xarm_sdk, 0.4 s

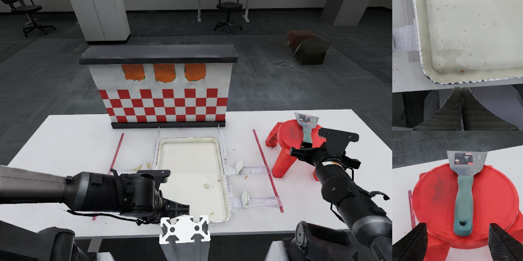R 232 -373 201, 84 -29 -46, -32 -95 0, 56. L 101 81 108, 24 -4 -97, -7 -100 3, 0. Camera -121 -4 637, 72 -4 -70, -5 -100 -1
right.set_servo_cartesian([232.3, -373.4, 201.2, -179.6, -62.7, -19.2])
right.set_gripper_position(475)
left.set_servo_cartesian([100.8, 81.0, 107.6, 178.5, -14.1, -3.8])
left.set_gripper_position(0)

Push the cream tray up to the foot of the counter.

right.set_servo_cartesian([245.1, -383.8, 197.1, -180.1, -63.4, -22.3])
right.set_gripper_position(464)
left.set_servo_cartesian([79.7, 37.9, 88.8, 179.3, -11.6, -1.6])
